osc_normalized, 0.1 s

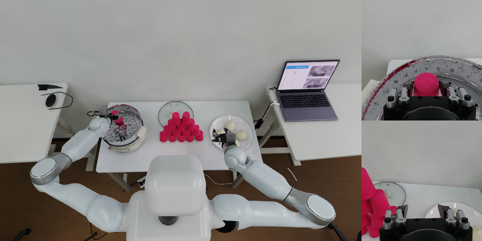R 474 -285 348, 82 6 -57, 7 -100 0, 61. L 687 382 223, 72 -3 -69, -4 -100 1, 47. Camera -93 -48 1414, 51 -1 -86, -3 -100 -1

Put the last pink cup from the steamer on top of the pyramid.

[0.000, 0.000, 0.000, 0.000, 0.000, 0.000, -0.49, 0.005, 0.001, 0.064, -0.001, -0.005, 0.000, 0.11]
